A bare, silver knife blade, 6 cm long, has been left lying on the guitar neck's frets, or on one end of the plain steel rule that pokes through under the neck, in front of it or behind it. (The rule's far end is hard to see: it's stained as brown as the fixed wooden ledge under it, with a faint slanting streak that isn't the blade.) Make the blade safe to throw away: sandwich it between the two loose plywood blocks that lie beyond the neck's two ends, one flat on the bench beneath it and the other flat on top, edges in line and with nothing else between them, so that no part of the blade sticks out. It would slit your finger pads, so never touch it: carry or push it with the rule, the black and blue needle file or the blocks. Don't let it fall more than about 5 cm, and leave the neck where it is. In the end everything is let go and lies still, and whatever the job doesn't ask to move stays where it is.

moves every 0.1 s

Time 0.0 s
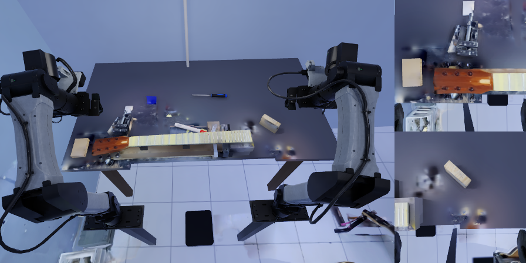C556 R588635364499589546600500502098 L410635358498588547600500505098

R494504499500500500460 L498504500500497500500
R488509498501500500460 L495508501500494500500
R477517495502500500460 L491515502499489500500
R470519492504501501470 L487518503501485500500
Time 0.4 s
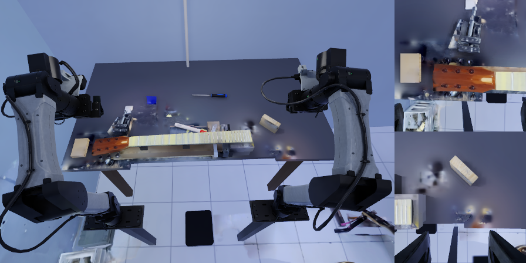C556 R583640363497590544600500506042 L409640358496590543600500509098

R472515494506503501480 L487514503502484501500
R474514496507505501494 L486513503503483501500
R474516499507506501500 L484512505504481501500
R471519498506506501500 L483514504504480501500
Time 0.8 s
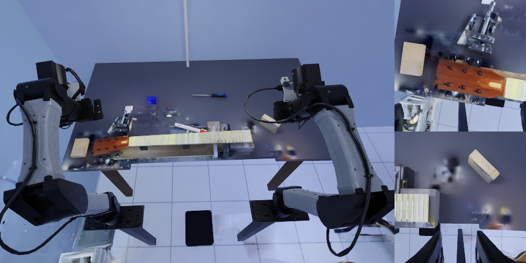C556 R572648359496588547600500508029 L406647359490591539597500524098

R470519498507506501500 L482516505504479501500
R471518499507507501500 L481515505504479501500
R472517499508508501500 L481514505504479502500
R472517500508508501500 L481514505504479502500
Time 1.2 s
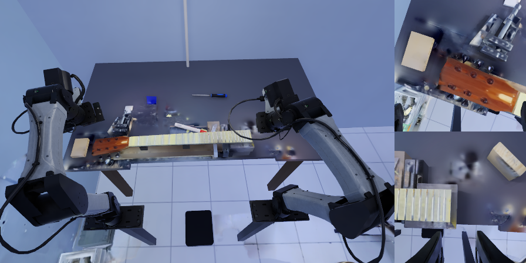C556 R560656357496587549600499509029 L401655359483592536591501541098

R472518500508508502500 L481516504503479501500
R472518500508509502500 L481518504503479501500
R471518501508509502500 L480519504502478501500
R470519501508508502500 L480521505502478501500
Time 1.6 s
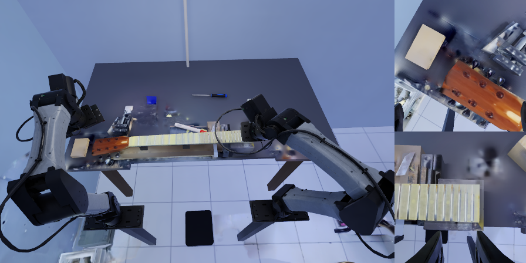C556 R548664354496585552600499508029 L397661359477592532582501557098

R471521501507508502500 L480522506501478501500
R471521501507508502500 L480522505501479501500
R470520501508508502500 L480522505502479501500
R469520501508507502500 L480522503502479501500
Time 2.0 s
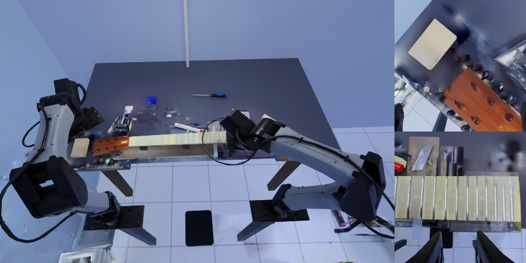C556 R537673352497583555600499507029 L393669360472592527570501571098

R470523500507507502500 L480522503501478501500
R472525501507507502500 L480523504501478501500
R474525501507507502500 L481523503501479500500
R477528502507506502500 L481525502501478500500
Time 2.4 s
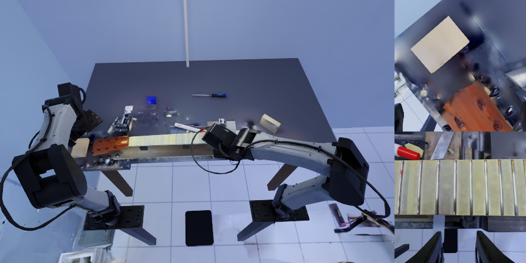C556 R527683350498582557600499505029 L389677361469593520556501583098

R480531502507505503500 L480525502501477501500
R485528503506505502500 L482522502501479501500
R489522503506504502500 L480526501500477501500
R490517505506504502500 L478529500500474500500
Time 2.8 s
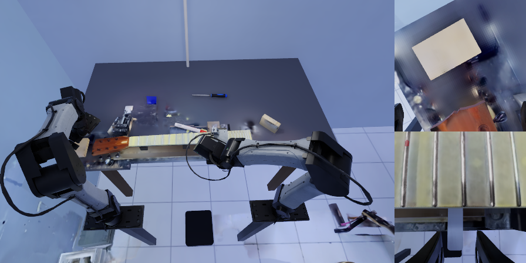C556 R522693350498580559600499504029 L384685362467593513538500592098

R495509505505503502500 L476533500500473500500
R499504504504503501500 L478532499500474500500
R502499503503503500500 L482524499501478501500
R503499503503502499500 L485519499501481502500
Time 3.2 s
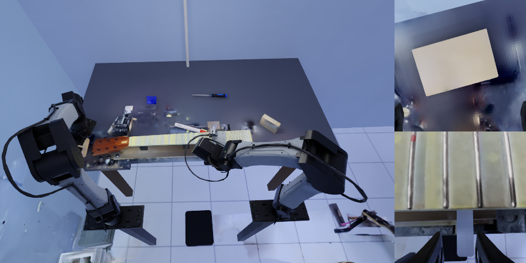C556 R520695350497579561600502503029 L379694363467594505517500599098

R504499502503502498500 L487515498500483502500
R504500502503502498500 L488514498500485501500
R505500501502502498500 L488512497499487501500
R504501501 L488508498500489502500
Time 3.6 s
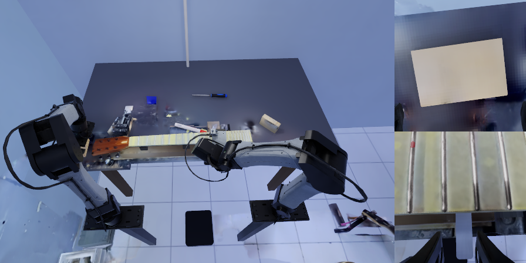C556 R520694351498578563600502501029 L377700363467594501505500600098

R503502500 L490504500500492502500
R503502499 L491503500500492502500
R502502499 L490504500499492502500
L490506500499492502500
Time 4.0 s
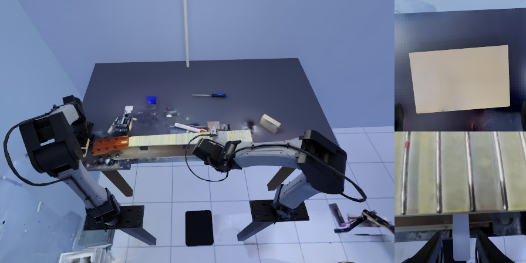C556 R521694351499578563600501500029 L376702363467595500499500600098

L491504499499493502500
L492501499499495502500
L493498499499496502500
L493498499499497502500
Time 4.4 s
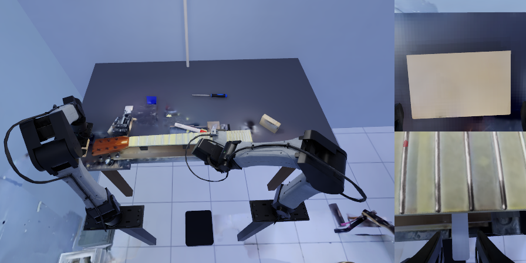C556 R521695351499578563600500500029 L375703363467595499496499600098

L494499498498497502500
L495499497498497502500
L496499497498498502500
L498499497
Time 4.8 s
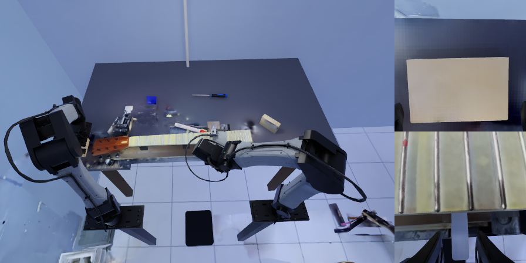C556 R521695351500578563600500500029 L374702364466594499494499600098

L499500497
hold
hold
hold
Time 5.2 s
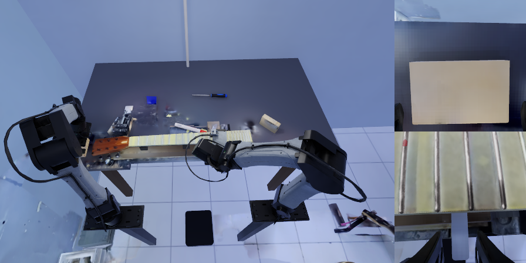C556 R521695351500578563600500500029 L373702363465594498493500600098

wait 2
R500502500 L501502500
R500504500 L501503500
R500508500 L502506500
R499511500 L503509499
R497508501 L503508498
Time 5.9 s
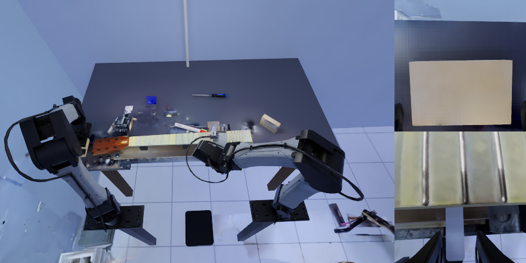C556 R522698350501578562600498500029 L373703363465594497493501600098

R496504501 L504511498
R495501502 L504512499
R495502502 L504513499
R496502502 L503512499
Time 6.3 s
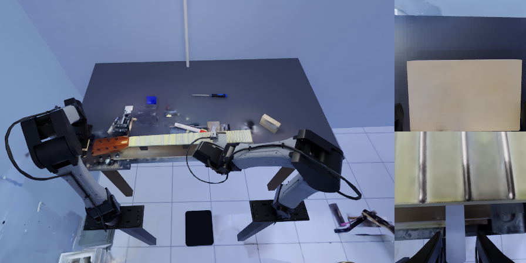C556 R522699350501578562600499500029 L374706363466594496493501600098

R497501501 L502511500
R497501501 L502508500
R497501501 L502506500
R497501502 L503504499
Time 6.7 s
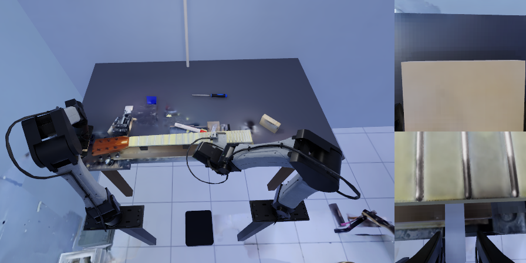C556 R522699350501578562600499500029 L374707363465594497493501600098

R496502502 L503504499
R497502501 L503504498
R497501501 L503504498
R497500501 L503503499
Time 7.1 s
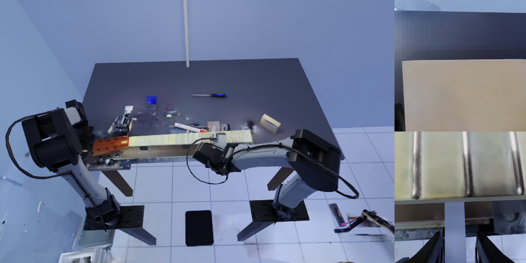C556 R522700350501578562600499500029 L374708362466594497493501600098

R497499502
R497499502
R497499501
R497499501
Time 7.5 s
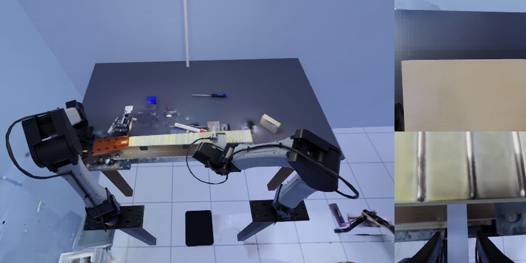C556 R521700351500578563600500500029 L374708362465594497493501600098

hold
hold
hold
hold
hold
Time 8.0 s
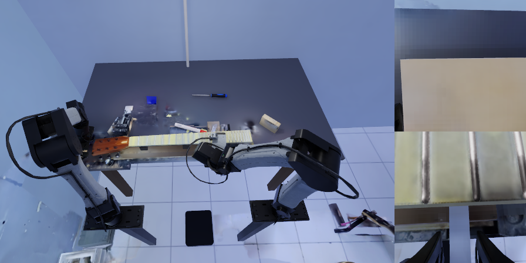C556 R521700351499578563600500500029 L374708362465594497493501600098

R500500500500500500480 L500500500500500500476
R500500500500500500480 L500500500500500500476
R500500500500500500490 L500500499500500500486
R500500500500500500495 L500500499500500500486
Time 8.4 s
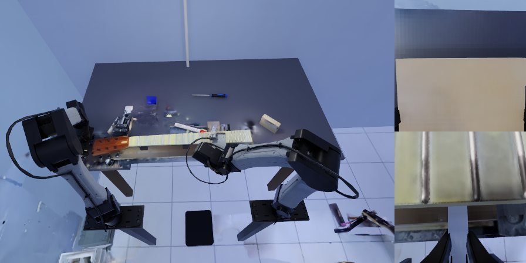C556 R521700351499578563600500500015 L374708363465594497493501600089

R500500500500500500495 L500500499500500500486
R500500500500500500495
R500499500500500500505 L500497499
R500498500 L500495499
R500495500 L500489499
R500493500 L500484500
R500492500 L499482501
R500490500499500500500 L499479501
R500489500 L498477503
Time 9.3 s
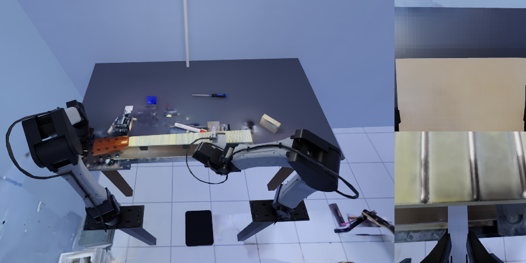C556 R521700351500578563600500500015 L375708361466594494493504600089

R499487500 L497475506503500501490
R499487500 L496473508504500501490
R498487500 L496476508505500501490
R497486501 L497477507504500502490
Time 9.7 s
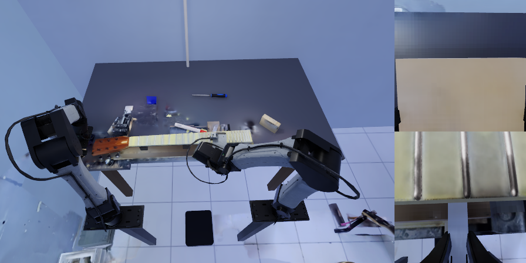C556 R522699350502579562600498501015 L375705361466594494493504600089

R496485502 L497478506504500501490
R495486502500500503500 L497480507504500501490
R495486502500500503500 L496481507505500502490
R494487502500500503500 L497482507505500502490
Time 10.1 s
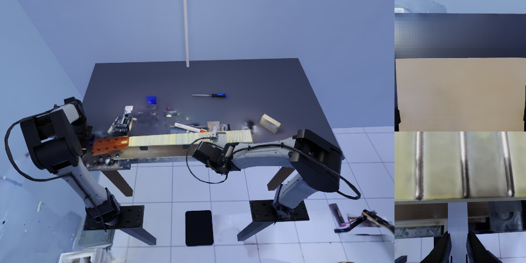C556 R522699350502579561600497501015 L375704361467594493493504600089

R495488502501500503500 L496483507505500502490
R495488502501500504500 L496484507505500502490
R496490502501500503500 L497485507504500501490
R497493501 L497486507504500501490
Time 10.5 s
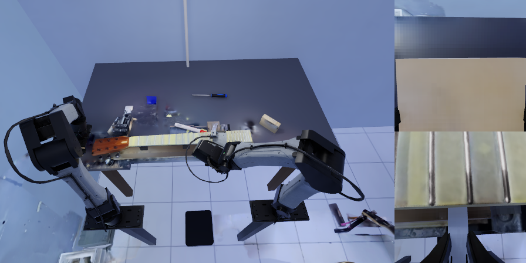C556 R521696350500578562600500501015 L374701362466594496493502600089

R498497501 L497490506503500501490
L499497502
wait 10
R500501497 L505494501499503500490
R500501493 L509488502499505500490
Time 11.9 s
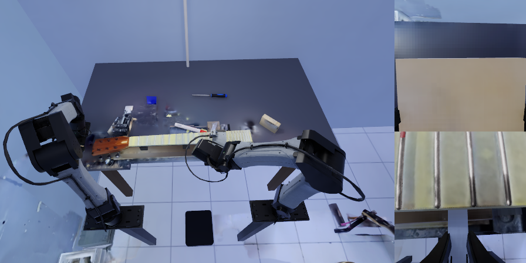C556 R521696350500579562600500501015 L374699363465594497493501600089

R501501487 L516476505500511500490
R502500481 L522465509501516500490
R504500484 L519466509502515501490
R507500479500502500500 L522470510501518501490
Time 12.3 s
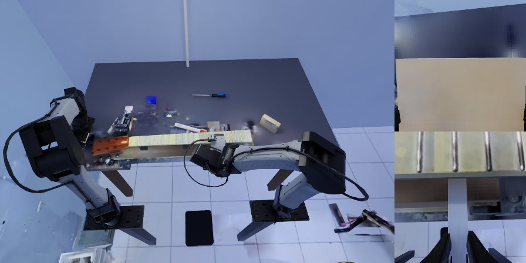C556 R519695345497579561600501503015 L381691365465594503507500600089

R510501473 L526477509499521500490
R510501465500502498500 L532481511498525500490
R513503462500503497500 L534482513499526500490
R517503464501505496500 L534484513500527500490
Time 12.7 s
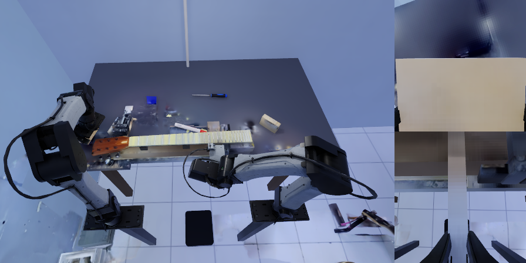C556 R517695333494581559600503506015 L391686368467594509531502595089

R517502465502506497500 L533485514501527500490
R517500468502506497500 L533485514501527500490
R516499470503506497500 L534486514501527500490
R514498473503506497500 L534487514501527500490
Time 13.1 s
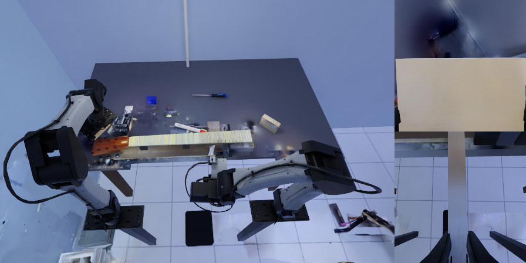C556 R518696320494582557600503505015 L402683371471594517555502583089

R512497475503505497500 L534486515501527501490
R512496480504505497500 L534486516502527501490
R513495484504505496500 L534486517503527500490
R513488491504504496500 L534489517503527500490
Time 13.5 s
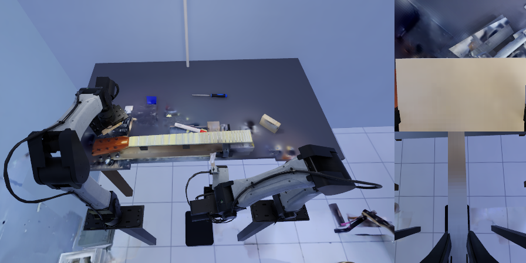C556 R518694312494582557600504504015 L412681374477595523576503565089

R512481496504503496500 L535491518503527500490
R512471504504502495500 L536492519504528500490
R511463508504500495500 L536494521504528499490
R511460517504498496500 L536495522504528499490
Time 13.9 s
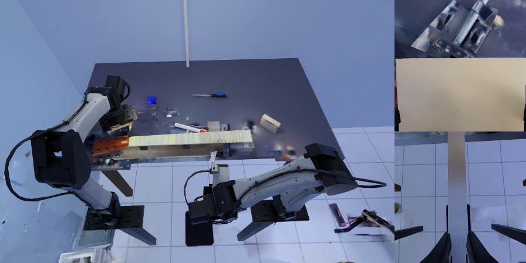C556 R517686310494582557600506503015 L423680377484595527591503542089

R512462524504496495500 L537497523504528499490
R513471535504493493500 L538500524504528499490
R510478540505490493500 L539503523503528499490
R507487544505487493500 L538504523502528499490
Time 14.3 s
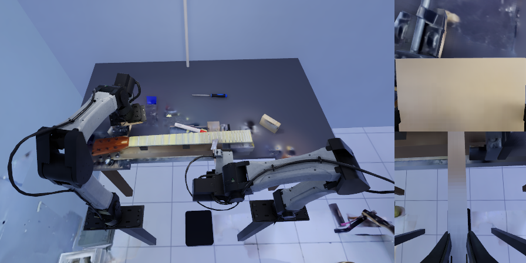C556 R519676320492582557600506505015 L434680380493595531599502516089

R502493546505484494500 L539502523503528499490
R501500532504486494500 L529501520503521499490
R499504531503485494500 L529501519503521499490
R496504532502484495500 L531502520503522499490
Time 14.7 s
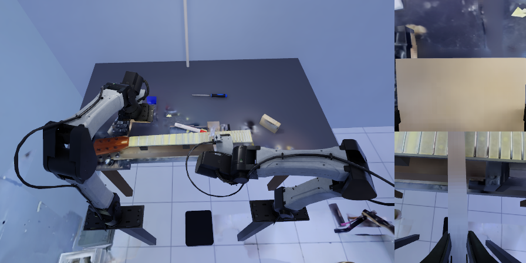C556 R521674333489580559599503514015 L442680384500595532600502494089

R497504527501487497500 L527502518503518499490
R496503530501486498500 L530503518503520498490
R494503532501484498500 L532503518502521498490
R494504526501487498500 L527502518503518498490
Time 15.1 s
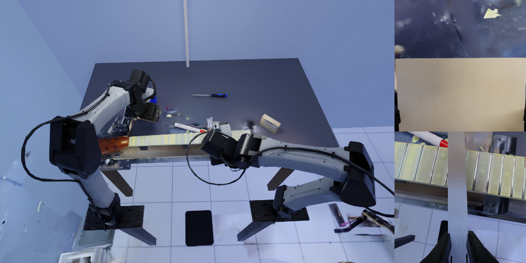C556 R521674344486580558598501522015 L450681387506595531597502476089

R494503530501487499500 L531503517502520498490
R492504532501485499500 L533503516502522498490
R492505526500487499500 L529503515502518498490
R492505530501486499500 L531504513501520498490
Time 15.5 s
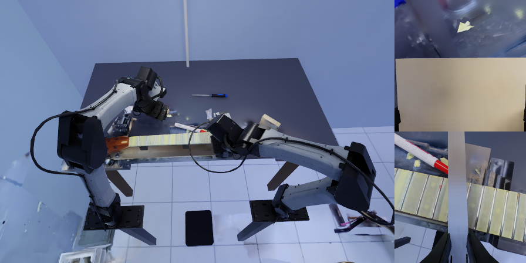C556 R523674353483580558596500528015 L457681390511594531592502460089

R488503533501484500500 L533505513501522498490
R488501528501487501500 L528504513501518498490
R487498534502487502500 L531505512501520498490
R485496537502485503500 L533506511500523499490
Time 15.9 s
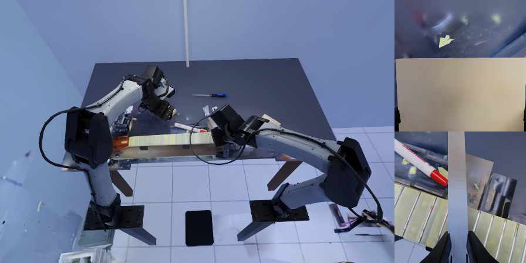C556 R523676361480581554593498537015 L464681392517594529584502445089

R484495531503487503500 L529505511500519498490
R487496535503487503500 L532506510500521498490
R486496537503485502500 L533507509499523498490
R485496540502485503500 L538507512499524498490
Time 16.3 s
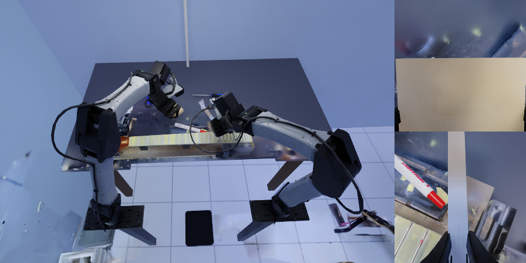C556 R522676373474582551588499547015 L473681396522594525569503428089

R488497540503487503500 L540508512499524498490
R488497527503488503500 L537508511499519498490
R488497519503489503500 L534508511498514498490
R489497512502491503500 L530507511498508498490
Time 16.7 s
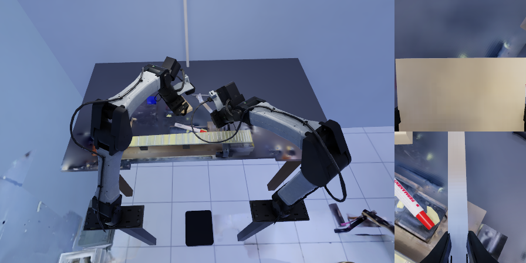C556 R521676381470581550584499554015 L483681400526594522556503417089

R490497509502494503500 L527508510498505498490
R491497507502496503500 L522509507497503498490
R492498506502497502500 L519509506497502498490
R493498506502497502500 L517509506497501498490
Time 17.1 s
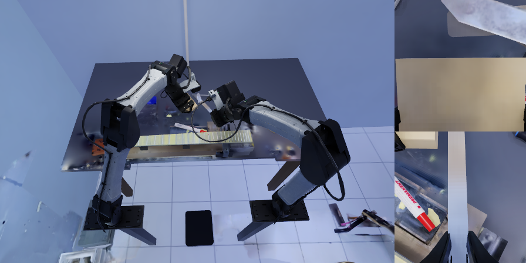C556 R520676382468581549583499556015 L488681403527594521554503416089

R493498506502498502500 L515509505497501498490
R494499505502498502500 L515509505498501498490
R496498504 L514510504
R498498502 L514510504
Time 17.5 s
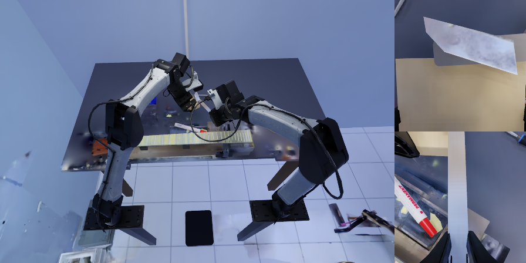C556 R519675383466580550582499557015 L491681404527594520553503415089

L515510505
L513510505
L510510503
L508510502497499499490
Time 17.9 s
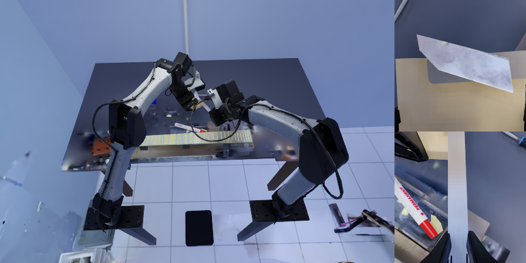C556 R519675383465579550582499558015 L493681405527594520553503415088

L507510502
L508510503
L507511501
L506510501
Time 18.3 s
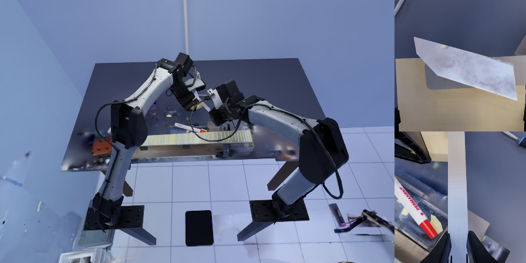C556 R519675383465579550582499558015 L493683405527595519553502416088

L505506501
L504500502
L503498502
L502498502
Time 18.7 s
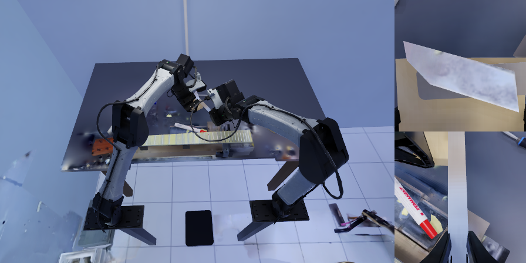C556 R519675383465579550582499558015 L494683405528594518554500416088

L501499502
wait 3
R501502500
R501504500
R502507500
R502510500
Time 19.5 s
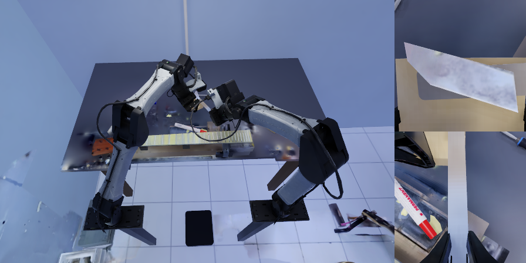C556 R519675384466579550582499557015 L494683406528594518554500416088

R502513500
R503516499
R502514498
R501513498
